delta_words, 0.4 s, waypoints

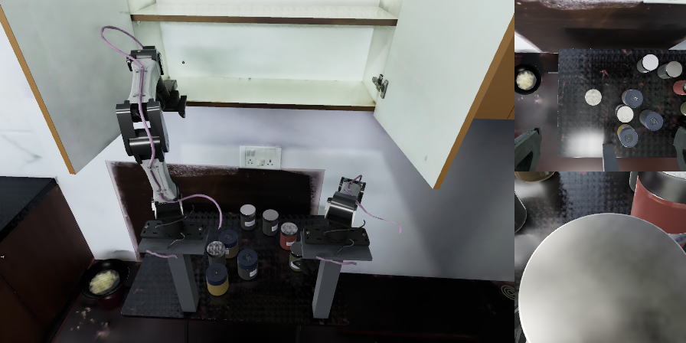R 195 1061 836, -64 57 52, 65 4 76, 90. L -302 432 938, 4 87 48, 100 -2 -3, 90. Camera 1141, 0 58 81, 100 0 0

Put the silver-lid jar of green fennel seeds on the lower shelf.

R right 6 down 1 away 13 tipaway 2 cw 2 tipright 1
